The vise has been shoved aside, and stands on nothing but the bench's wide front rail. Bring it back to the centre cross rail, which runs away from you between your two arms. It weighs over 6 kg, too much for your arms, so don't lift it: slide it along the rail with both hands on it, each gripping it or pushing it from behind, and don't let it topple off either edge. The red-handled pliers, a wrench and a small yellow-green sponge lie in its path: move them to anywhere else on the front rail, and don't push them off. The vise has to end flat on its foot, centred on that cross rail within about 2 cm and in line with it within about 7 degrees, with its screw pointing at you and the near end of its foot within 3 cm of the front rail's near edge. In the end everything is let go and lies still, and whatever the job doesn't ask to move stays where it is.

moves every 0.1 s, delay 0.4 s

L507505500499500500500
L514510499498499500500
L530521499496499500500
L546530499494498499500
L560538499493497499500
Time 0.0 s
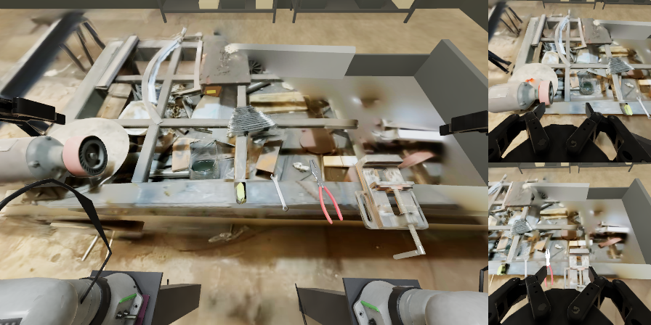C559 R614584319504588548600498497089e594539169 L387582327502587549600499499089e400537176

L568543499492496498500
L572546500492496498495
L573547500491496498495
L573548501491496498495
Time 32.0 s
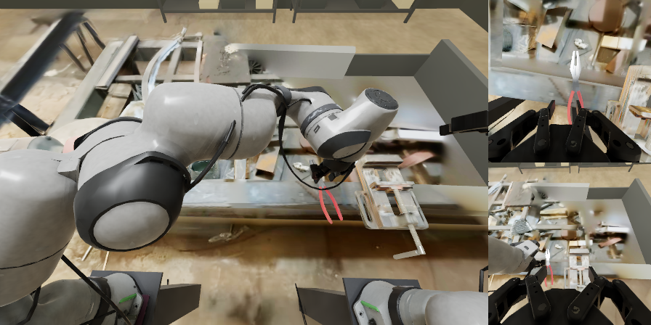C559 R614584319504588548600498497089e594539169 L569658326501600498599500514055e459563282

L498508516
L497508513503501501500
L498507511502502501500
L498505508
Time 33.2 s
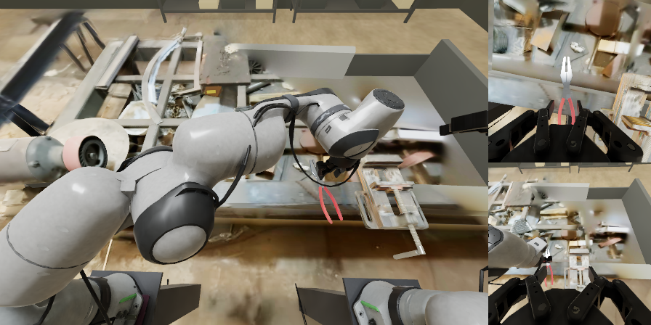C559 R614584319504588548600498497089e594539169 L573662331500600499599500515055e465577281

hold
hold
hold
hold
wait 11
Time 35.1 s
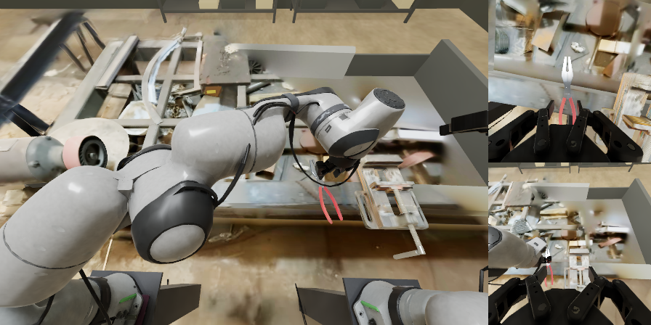C559 R614584319504588548600498497089e594539169 L572662331499600499599501515055e465576281

L502538504
L504543504
L506544504
L507538503
L509530503
L510519503501500497500
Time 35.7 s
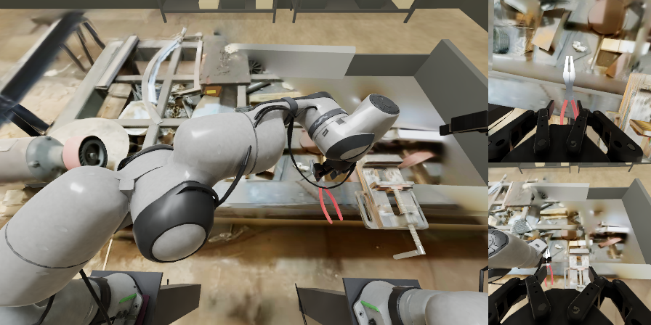C559 R614584319504588548600498497089e594539169 L570668331498600499599502515055e465578281

L511510504502500497500
L511505504502500497500
L510504504
L509504504
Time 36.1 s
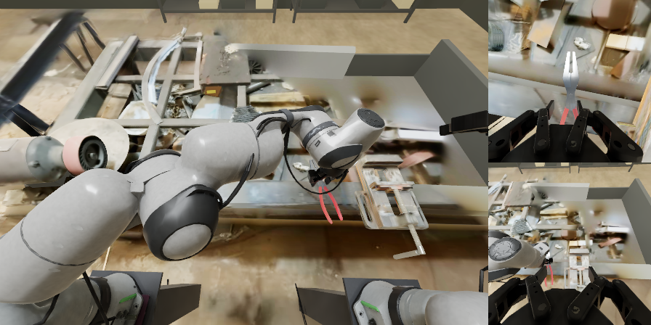C559 R614584319504588548600498497089e594539169 L569678331498600498599503515055e465582282

L508504503
L508504503501500499460
L507503502501500499460
L505503502500500499460
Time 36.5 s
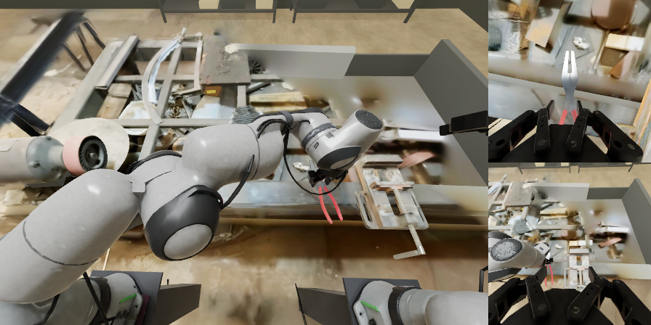C559 R614584319504588548600498497089e594539169 L570678331499600499599501515055e465583282

L501502501500500500460
L499500501500500500468
L498498501500501500476
L498498500500501501477
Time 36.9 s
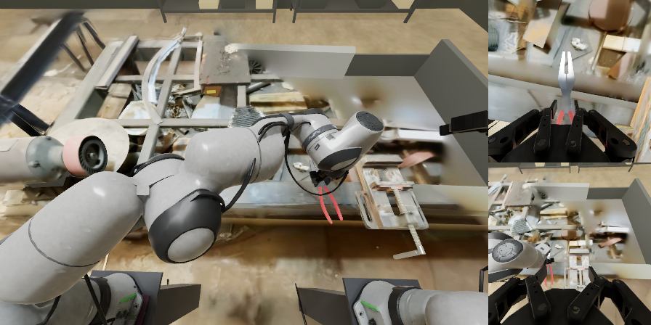C559 R614584319504588548600498497089e594539169 L572679332500600500599500515033e466585281

L498498500500501501477
L498498500
L498498500
L498498500
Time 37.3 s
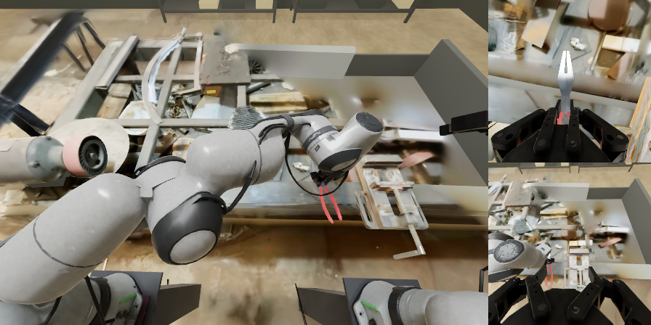C559 R614584319504588548600498497089e594539169 L572679332500600500599500515023e466586281

L498498500
L499498500
hold
hold
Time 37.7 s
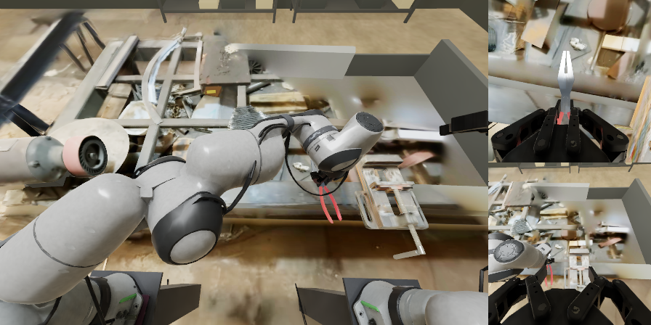C559 R614584319504588548600498497089e594539169 L572679332500600500599500514023e466586281

hold
hold
L501491500
L500482500
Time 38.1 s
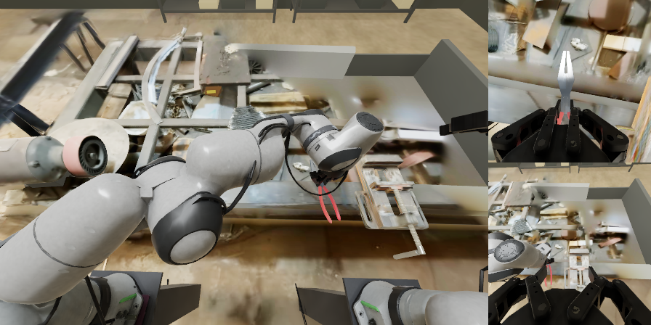C559 R614584319504588548600498497089e594539169 L571679332499600500599501514023e466586281

L486474500
L482476499
L465470497
L442476495499501500490
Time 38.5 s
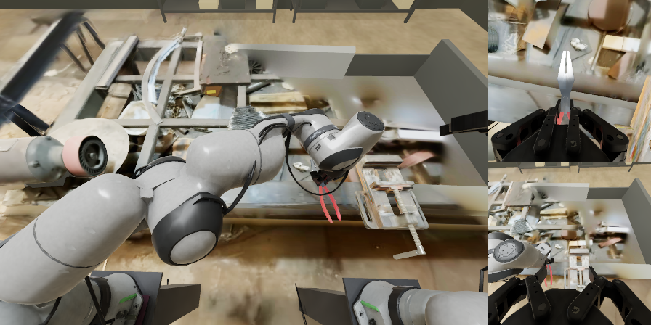C559 R614584319504588548600498497089e594539169 L572678332500600500599500514023e466584281

L420483492498502500490
L400490487498502501490
L381503473496504504490
L369517458494505507490
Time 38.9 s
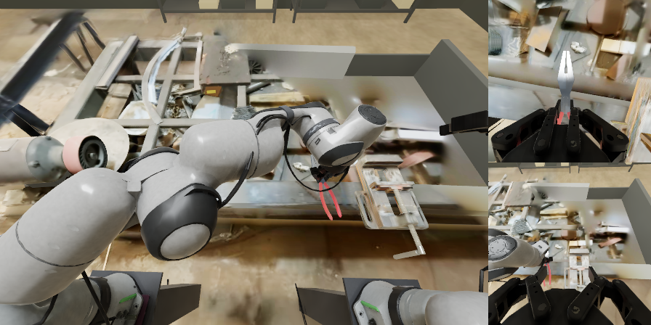C559 R614584319504588548600498497089e594539169 L569672335501600502599499513023e462575283

L363526449494506507490
L360526446493506507490
L360523446493505506490
L365518448494504505490
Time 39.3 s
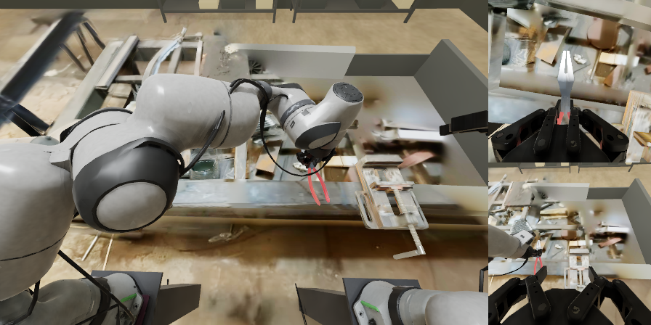C559 R614584319504588548600498497089e594539169 L553663344506600505599494513023e450555288

L377507457496503502490
L390495468499502499490
L397487475500502498490
L399485478501502498490
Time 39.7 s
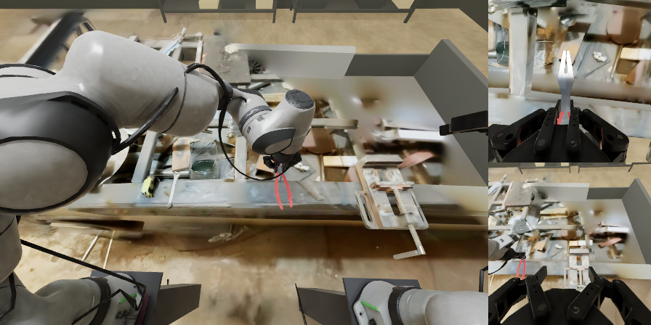C559 R614584319504588548600498497089e594539169 L520670338499600501600501507023e435539286

L401486478501502498490
L402488478
L403489479501502498490
L406490479
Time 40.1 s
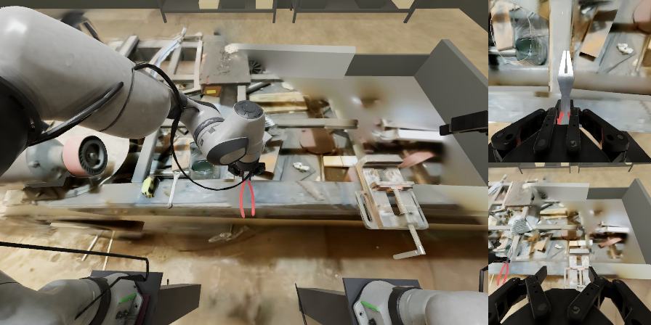C559 R614584319504588548600498497089e594539169 L491672335499600499600501503023e422528281

L409491481502501499490
L429500482
L448509483502500500490
L471512484
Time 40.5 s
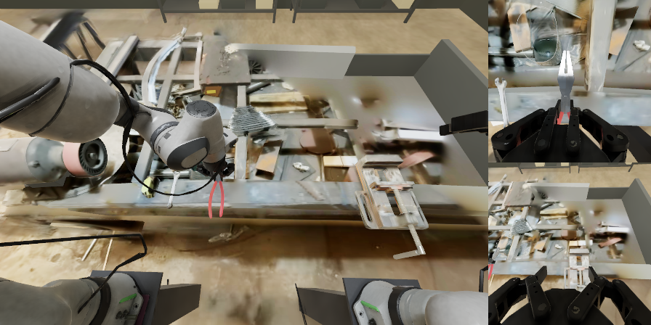C559 R614584319504588548600498497089e594539169 L464671334500600498600500499023e413520274

L485513486
L492512490
L495512491
L495513492
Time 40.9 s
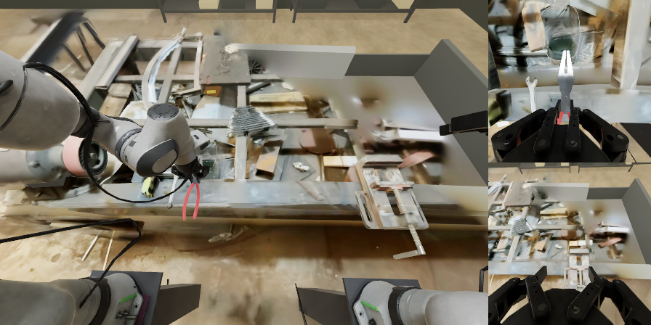C559 R614584319504588548600498497089e594539169 L447673332499600498600501498023e408518270

L496513491502497499490
L497509492502497499490
L498506492502497499490
L498503492501496499490
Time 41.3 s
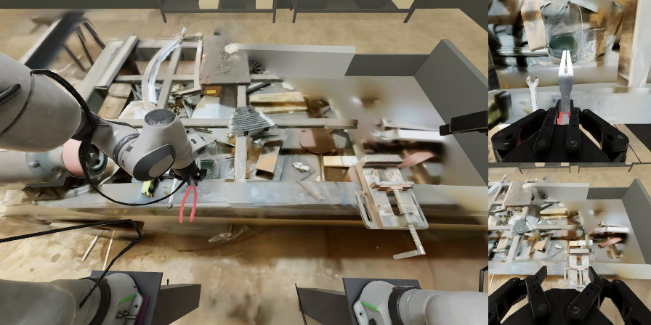C559 R614584319504588548600498497089e594539169 L446676331499600498600501496023e408518272

L498501492501496499490
L498500492501496500490
L498500492502496500490
L497500492501497500490
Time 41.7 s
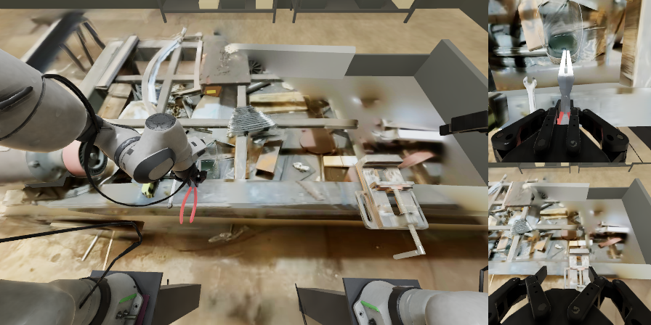C559 R614584319504588548600498497089e594539169 L446678331500600498600500495023e408520274

L497499493
L496498495
L497497498
L498496500
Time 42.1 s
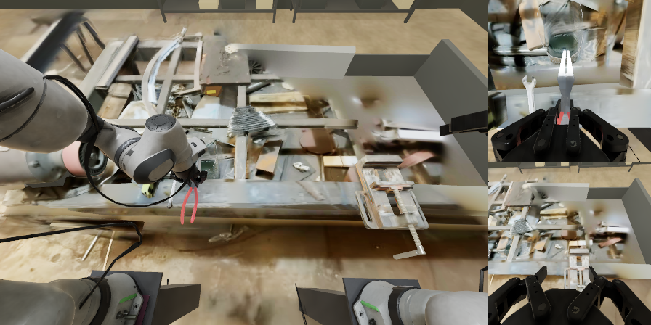C559 R614584319504588548600498497089e594539169 L446678330500600499600500498023e408520274

L498496501
L499496501
L499498500
hold
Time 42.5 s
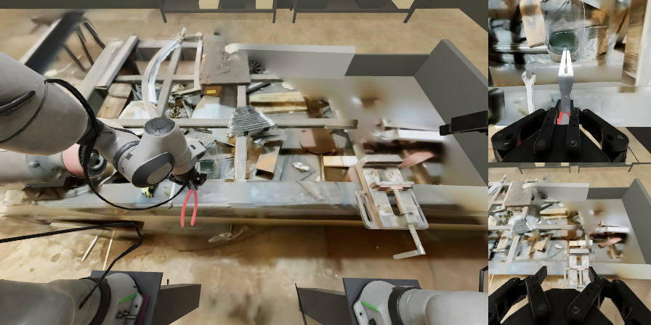C559 R614584319504588548600498497089e594539169 L445679329500600499600500499023e408519274

hold
hold
hold
hold
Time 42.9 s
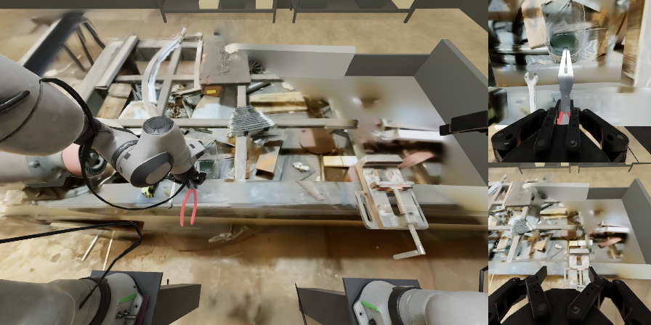C559 R614584319504588548600498497089e594539169 L445678329500600500600500499023e408519273

R501502500 L501501500500500500521
R503505500 L501501500500500500521
R505509500498500501500 L501501500500500500521
R508514500 L500501500500500500513
R512520500497499501491 L500492500500500500505
R515525500496499501491 L500483500
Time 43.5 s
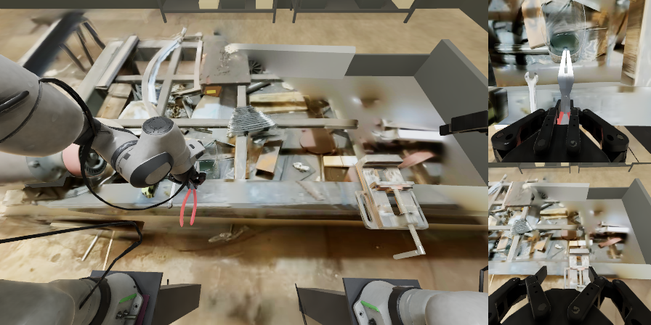C559 R614584319504588548600498497089e594539169 L445678329500600500600500499031e408519273

R519530500495499501487 L507464499
R522533501495499500494 L513447497500502499500
R524536502495498500488 L535449497503510496500
R525539502495498500493 L554458497507517493500
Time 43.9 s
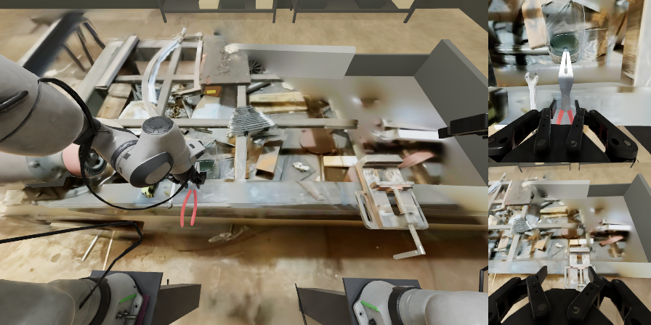C559 R615588319501589546600500497079e594537170 L445677330500600500600500499044e408518270

R525540502494498500488 L570474494508522491500
R525540501494498500494 L580487492508524490500
R526540501494498500488 L586495495508524489500
R526540501494498500494 L589498498508524488500
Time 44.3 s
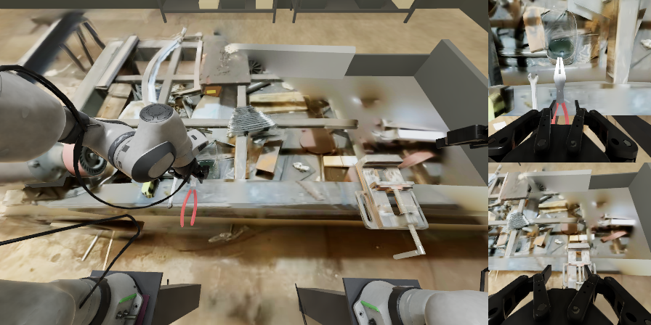C559 R621597318499591541600502497067e595534174 L454663330503600504600497493044e409514261

R526540501494498500487 L592501501507524488500
R526540501494498500491 L593503502507525489500
R526540501493498501487 L595504503507525489500
R526540500493498501494 L595505504507524488500
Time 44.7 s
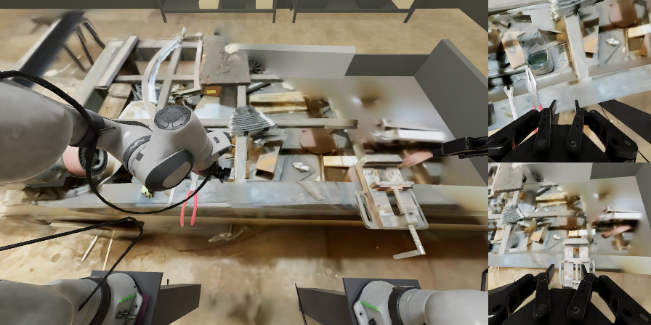C559 R626608318496593536600505498056e597528180 L477657327513598513595491470044e412514257

R527540501493498500488 L595506505507523488500
R527538502493498500493 L594507505507523488500
R526538503493498500488 L594509506508523489500
R526538504493497500494 L594510507508524489500
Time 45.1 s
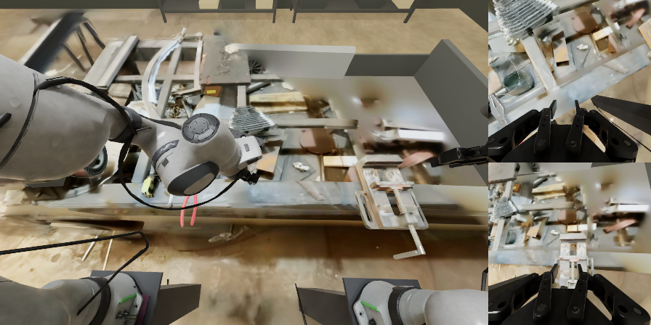C559 R632619317493595530600507499041e600522189 L504654325527595517583487446044e418517264

R524538505494497501488 L595511508508524489500
R524538506494497501493 L595512508509524489500
R523538506494498501488 L596514510509524489500
R523538507493498502494 L596515510509524489500
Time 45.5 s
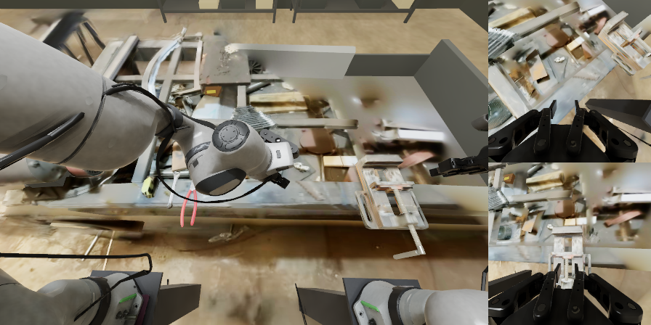C559 R639630316492597524600509499028e603516200 L530652323541590518567484427044e426524272

R522537507494498502489 L597516510509523488505
R522536507494498502494 L598516510509523488505
R521533506494498501491 L599517509509523487500
R520530506495498500500 L599518510509523487500
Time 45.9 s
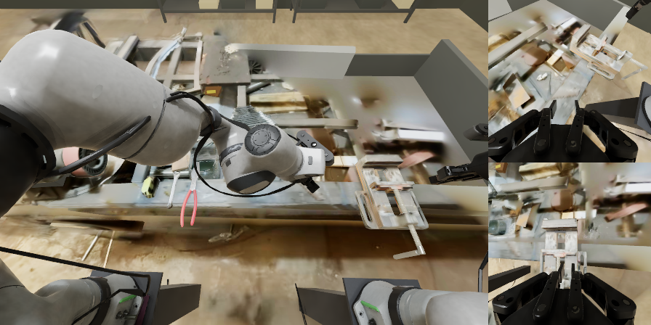C559 R645640315490598518599511500014e608513213 L556651322552584515545487412044e436534280

R517525506496498500493 L593519512508521488500
R515522506497499500500 L587519515507519489500
R512517505 L570519518505514491500
R509513505498499499500 L554518521503510492500
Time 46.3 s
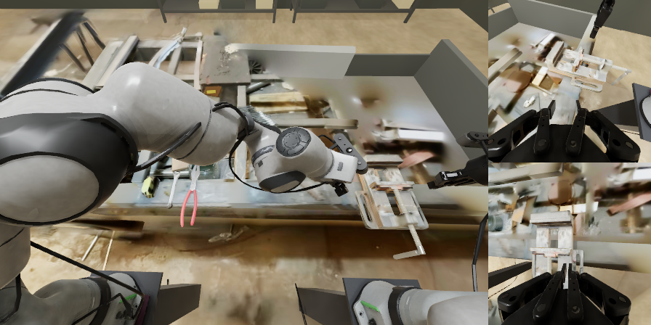C559 R650650315486598512599514500004e611511228 L583651320564577508521493402049e446550288

R506508505 L533518523502504495500
R504504505 L517516523501501496500
R502502505 L507514521
R501501505 L503512518
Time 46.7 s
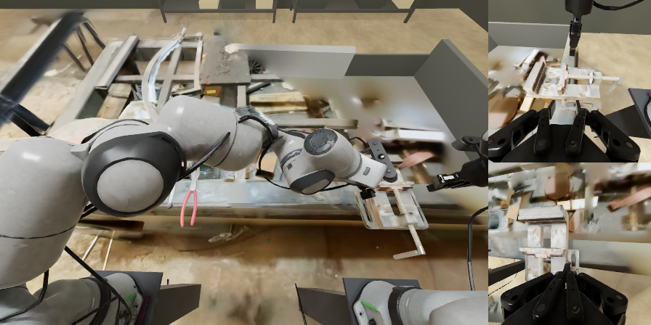C559 R653655315486599509599514500001e611511237 L605652318571571500501499400049e453569292

R501501504 L501510516
R501501503 L500511515
L499510512
L499508508
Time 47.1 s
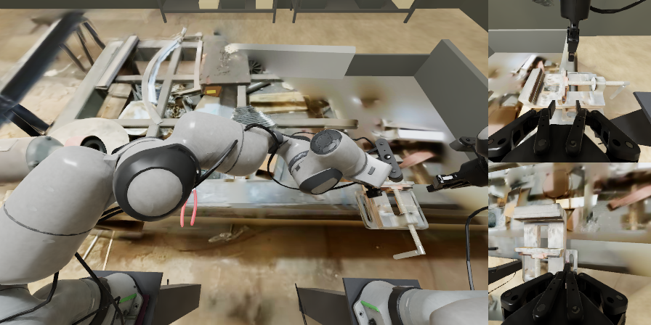C559 R654656316486599508599514501001e611511240 L609654320573569500499501400049e456577292

L499505504
hold
L499498500
L499497499
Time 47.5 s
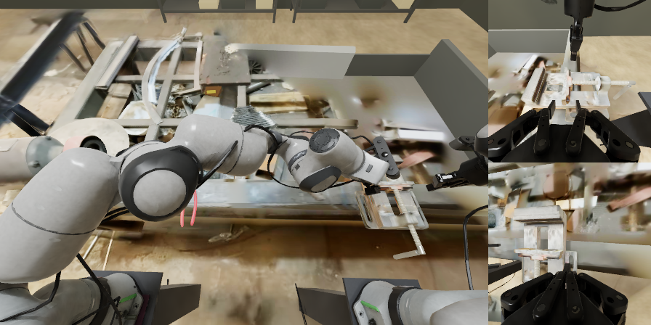C559 R654656317487599508599513501001e611511241 L609656323573569500500500400049e456580292

L499497499
L498499499
L498500499
L498500499
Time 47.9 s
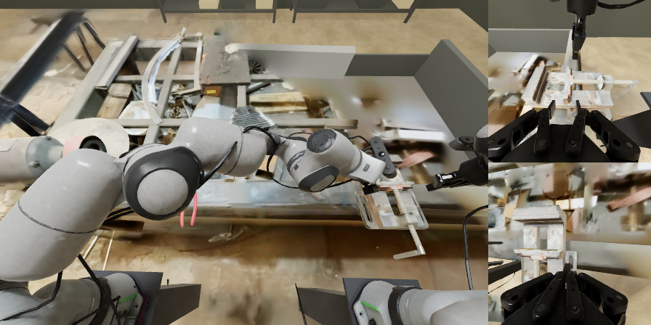C559 R654656317487599508599513501001e611511241 L609657324573568500500500400049e456581293

L498500500
L498499500
L498499500
L498499500
L498499499
L498499499
L498500499
L498501499
L498501500
L498501500
hold
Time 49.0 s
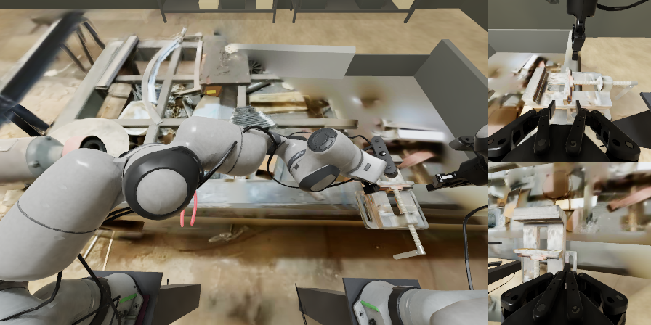C559 R654656317487599508599513501001e611511241 L609656323573568500500500400049e456581293

hold
hold
hold
hold
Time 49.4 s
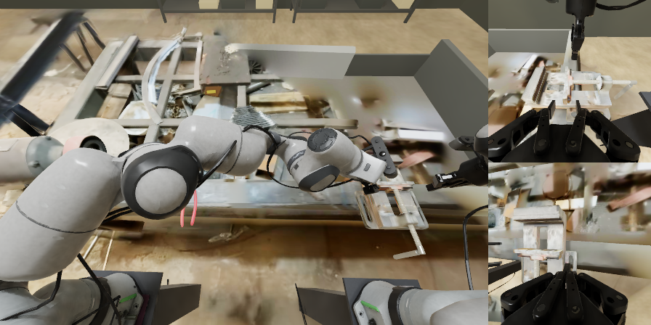C559 R654656317487599508599513501001e611511241 L609656323573568500500500400049e456581293

hold
R499507499 L507505499
R499515498 L513510498
R499527497 L520516498
R500538496 L526520499
R500545495497498498499 L530523501
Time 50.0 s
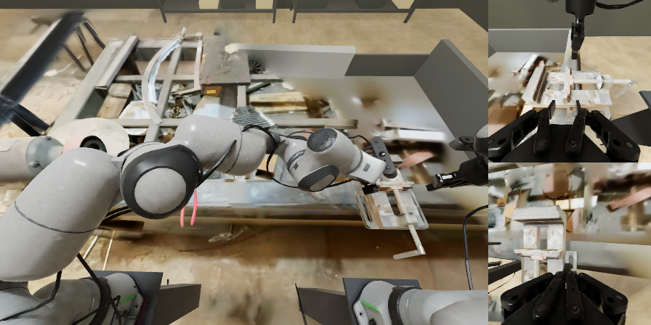C559 R654656317486599508599514501001e611512243 L609656323573569500500500400049e456581292

R501548495496498497499 L531526503
R499540496496498497499 L529526505
R498531498496498497499 L527525507
R497519499497498498499 L520520508
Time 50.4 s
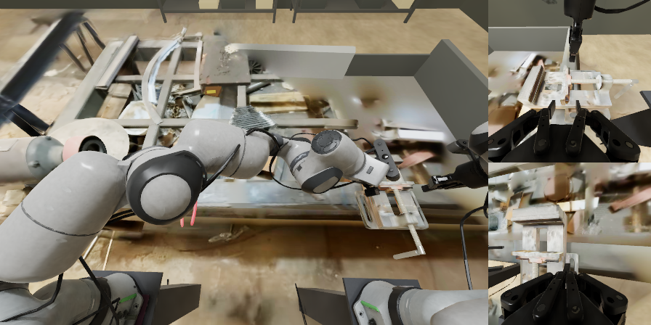C559 R653662317484598512599516500001e610513249 L612659321572570500499500400049e459584290

R496511500 L513516509499499497500
R497506500 L507513510
R499503501 L503511511
R499503501 L502510510
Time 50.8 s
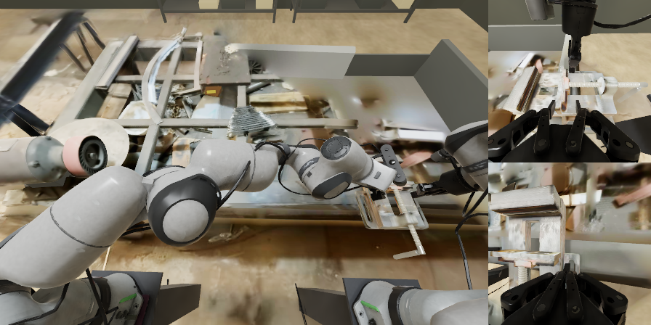C559 R651672316486599509599514501001e607516260 L619663320571570500499501400049e464593284

R499503501 L502509507
R499503501 L502508507499499499460
R499503501 L501504509499498498460
R499503501 L501500510500498499460
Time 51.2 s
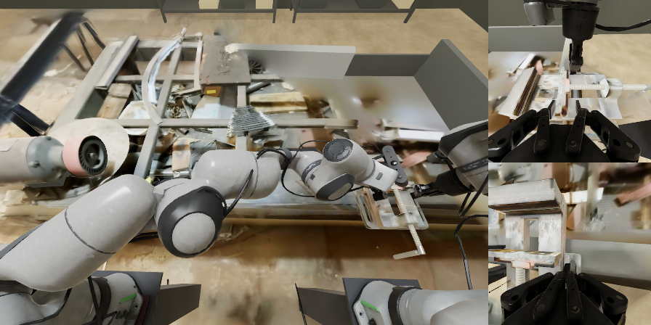C559 R651673316486599508599514502001e607516262 L620665321572570500499501400049e466598281

R499502501 L501498505500499499464
L501497501500499500472
L500497501500499499472
L500497501500499499471
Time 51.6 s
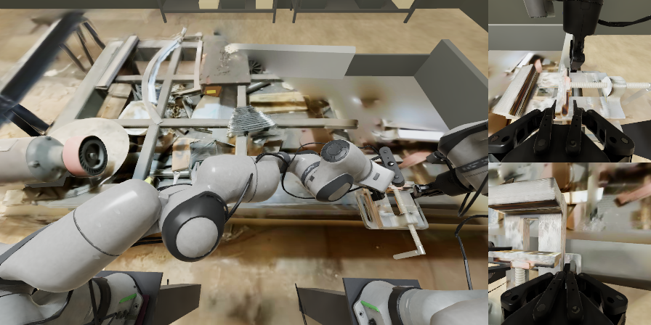C559 R651673316486599508599514502001e607517262 L620667322573569499499500400029e467601279

L500497501e501498498
L500497501e501498498
L500497501e501498498
L500497501e501498498
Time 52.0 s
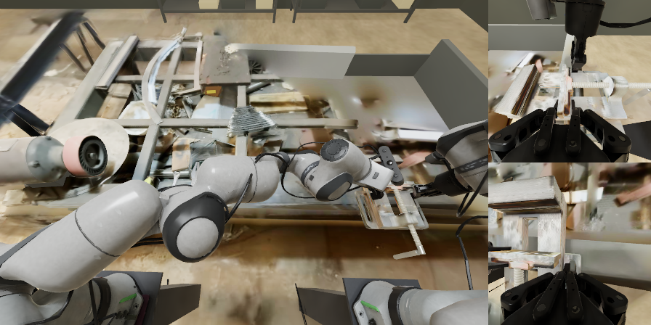C559 R651674316487599508599513502001e607517263 L620667322572569499499500400029e467602279

L500497501e501498498
R497500503 L499497501
R495500503 L497498502
R490500503 L491499502
R486500504 L486500503
